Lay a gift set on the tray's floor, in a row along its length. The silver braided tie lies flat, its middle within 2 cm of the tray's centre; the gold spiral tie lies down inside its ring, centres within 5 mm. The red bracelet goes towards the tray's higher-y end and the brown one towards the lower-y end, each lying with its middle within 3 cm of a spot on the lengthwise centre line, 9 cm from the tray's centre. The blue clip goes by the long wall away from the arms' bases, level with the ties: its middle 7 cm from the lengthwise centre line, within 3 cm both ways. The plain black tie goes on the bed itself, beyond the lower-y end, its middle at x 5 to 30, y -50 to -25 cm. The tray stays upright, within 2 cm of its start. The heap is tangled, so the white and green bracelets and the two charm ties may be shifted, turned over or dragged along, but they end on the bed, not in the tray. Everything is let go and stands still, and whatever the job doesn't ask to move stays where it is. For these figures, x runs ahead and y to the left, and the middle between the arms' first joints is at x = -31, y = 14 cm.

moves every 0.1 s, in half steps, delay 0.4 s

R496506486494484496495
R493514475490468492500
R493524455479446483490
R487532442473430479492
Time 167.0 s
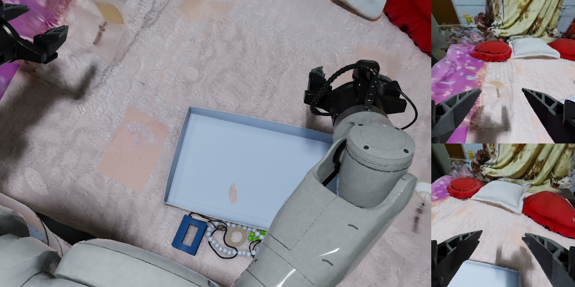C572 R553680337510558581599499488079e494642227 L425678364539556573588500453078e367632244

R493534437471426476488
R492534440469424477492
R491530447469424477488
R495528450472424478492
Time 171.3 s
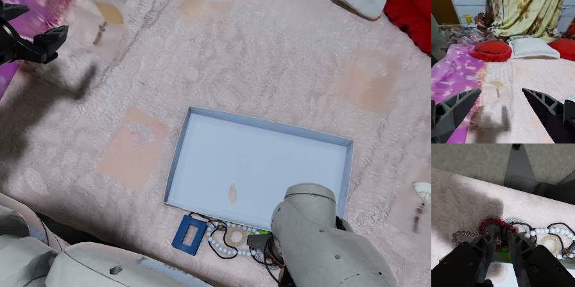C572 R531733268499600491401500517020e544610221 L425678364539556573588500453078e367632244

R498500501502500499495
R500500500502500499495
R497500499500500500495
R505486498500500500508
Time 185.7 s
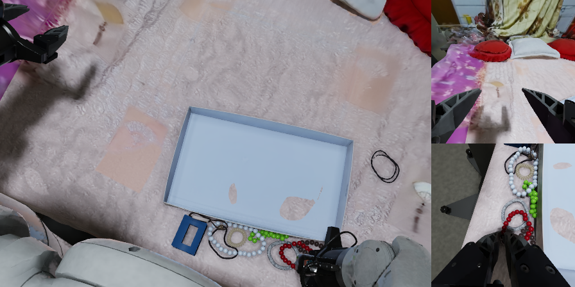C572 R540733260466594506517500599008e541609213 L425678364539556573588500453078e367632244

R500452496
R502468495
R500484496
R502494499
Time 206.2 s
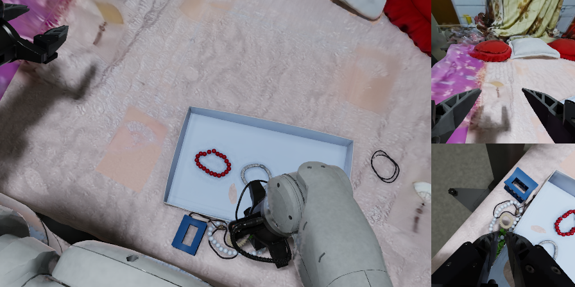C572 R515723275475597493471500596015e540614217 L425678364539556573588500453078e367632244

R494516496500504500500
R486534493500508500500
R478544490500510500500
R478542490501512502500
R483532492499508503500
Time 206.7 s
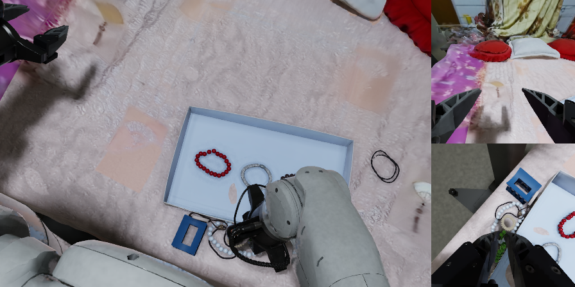C572 R515724274475597493472500596015e539614217 L425678364539556573588500453078e367632244

R490524493
R493518499
R494514501
R496508502500500500491
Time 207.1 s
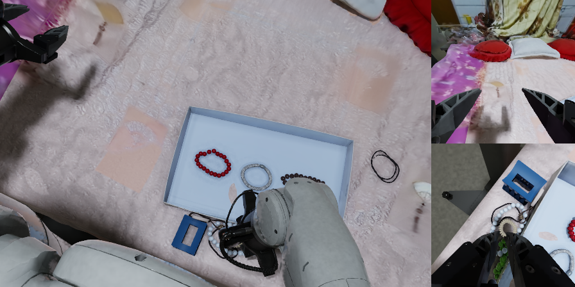C572 R511732273475597495478499598015e536618217 L425678364539556573588500453078e367632244

R498504501500500500491
hold
hold
hold
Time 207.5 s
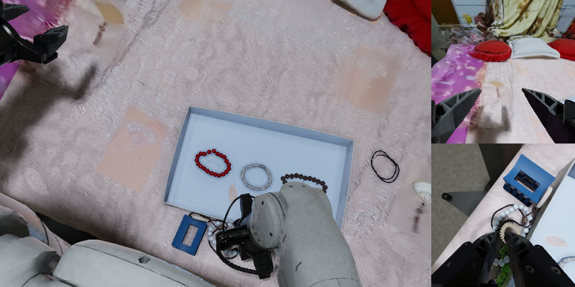C572 R510735273474596495479500598012e534620217 L425678364539556573588500453078e367632244

hold
R500482500
R500464500
R502448499
R502442499
R502454499
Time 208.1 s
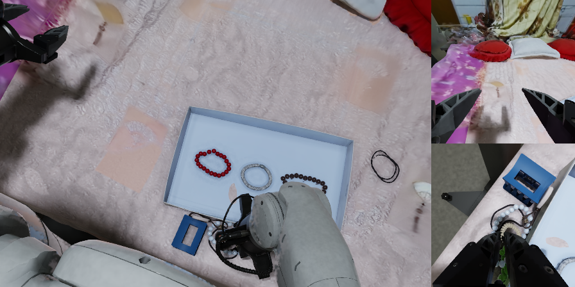C572 R510735273474596495479500598007e535620217 L425678364539556573588500453078e367632244

R501468497
R500482496
R501492497
hold
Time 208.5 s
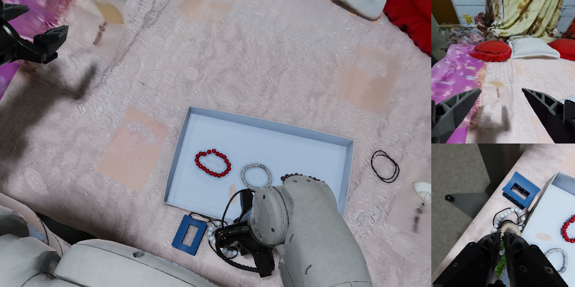C572 R510725273474596495479500598006e538615215 L425678364539556573588500453078e367632244

hold
R512496521
R523494546
R530494570502522499500
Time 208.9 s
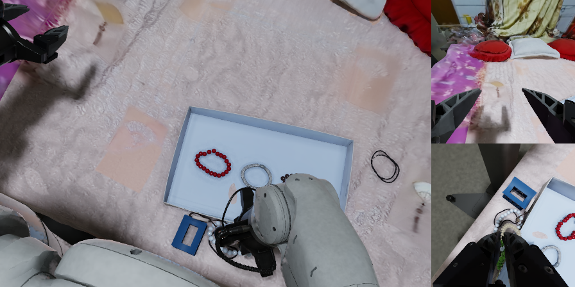C572 R510722273474597495479500598006e539613214 L425678364539556573588500453078e367632244

R530494574502542499500
R526500563502556499500
R522502554502566499500
R517508543501564502500
R514514540501558502500
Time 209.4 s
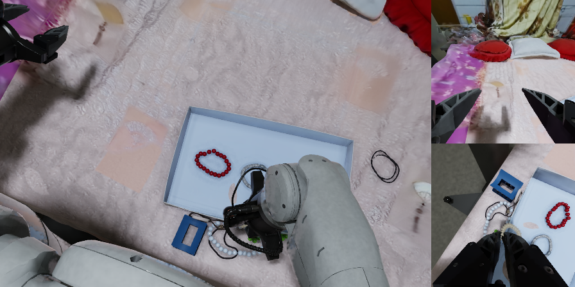C572 R514721281474597497489501599006e538616217 L425678364539556573588500453078e367632244

R517524543500534500500
R517530547501512502500
R517526543
R512518532
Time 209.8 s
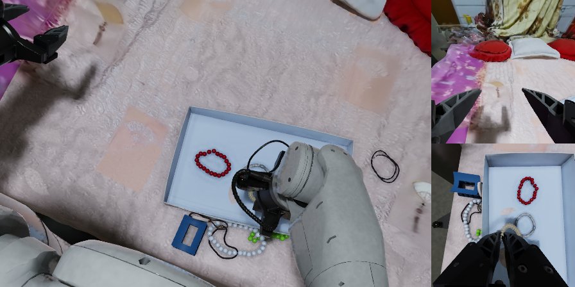C572 R519722292476597509533500594006e534621219 L425678364539556573588500453078e367632244

R505510515
R501504506
hold
hold
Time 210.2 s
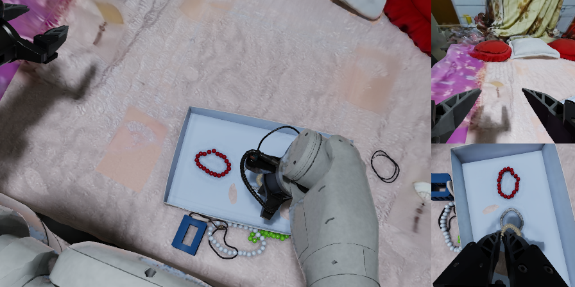C572 R523727300476596512543500590006e531626224 L425678364539556573588500453078e367632244

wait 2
R486508508
R474516516
R474518516
R483516512
R492514506
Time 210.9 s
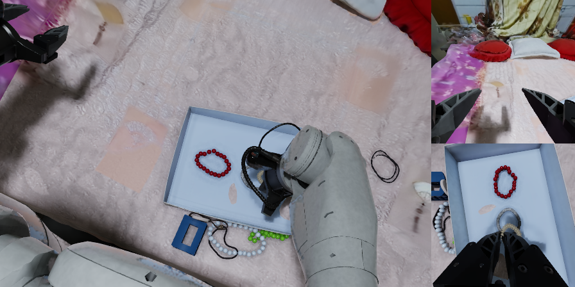C572 R523728301476596512543500590006e530627226 L425678364539556573588500453078e367632244

R495512502
R500506500500500500508
R501502502500500500508
R501500502500500500506
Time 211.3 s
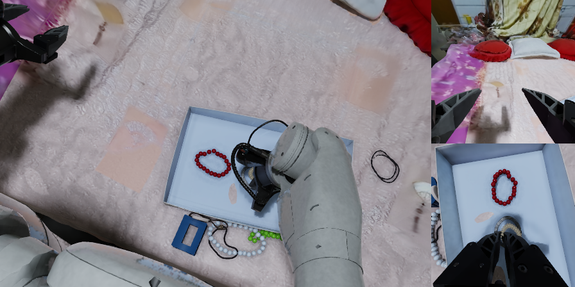C572 R519731304476596512543500590006e528629229 L425678364539556573588500453078e367632244

hold
hold
hold
hold
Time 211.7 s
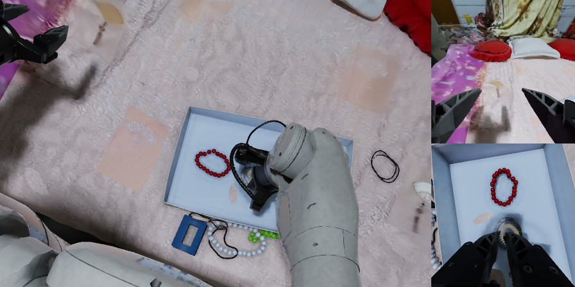C572 R518733304476596512543500590013e527630230 L425678364539556573588500453078e367632244

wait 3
R505478496
R507456492
R500438480
R486434469
R475454470499476503507
R474476477496452506507
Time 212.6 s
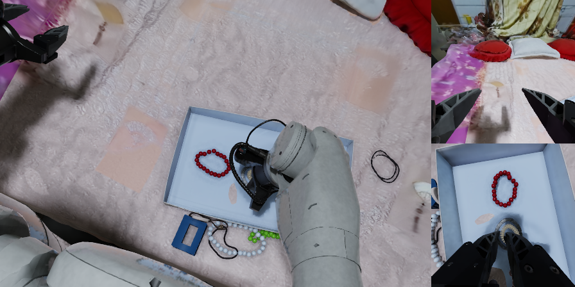C572 R518732304476596511543500590013e528629229 L425678364539556573588500453078e367632244

R478488486496440506512
R481490491499436507509
R480494489497436508512
R477496488497436508508
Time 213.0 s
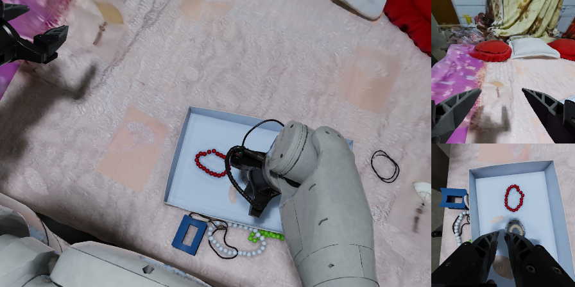C572 R515720298473596508532502595018e533624223 L425678364539556573588500453078e367632244

R469496490498436510512
R466496489497436508509
R467498491497436508513
R465498492496436511509
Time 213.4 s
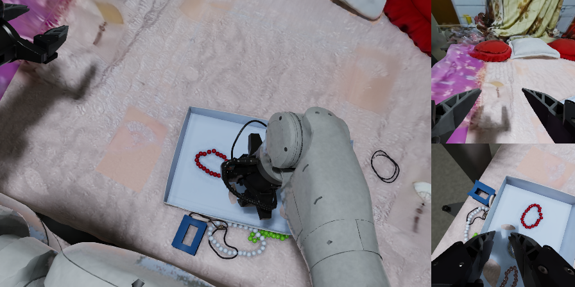C572 R509718295467594491485504599032e535623230 L425678364539556573588500453078e367632244

R469500490496434511512e504494557
R469502490498434510509e505488559
R474502487499442507511
R472502487498448505507
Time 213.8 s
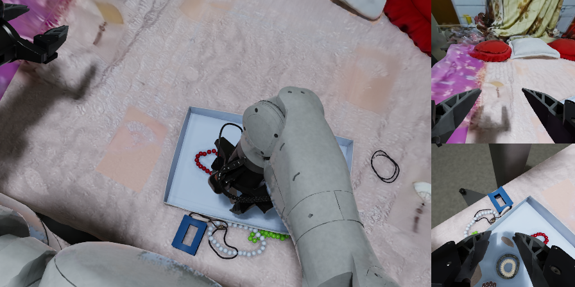C572 R503718291469591473441504580047e534625239 L425678364539556573588500453078e367632244

R461510476497472503500
R451518470499492503500e501496511
R462518469e510488508
R485512476
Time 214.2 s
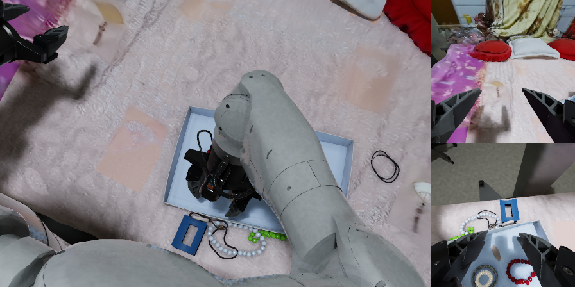C572 R497718288479589459412500547061e533624248 L425678364539556573588500453078e367632244

R496506491
R498502495
hold
hold
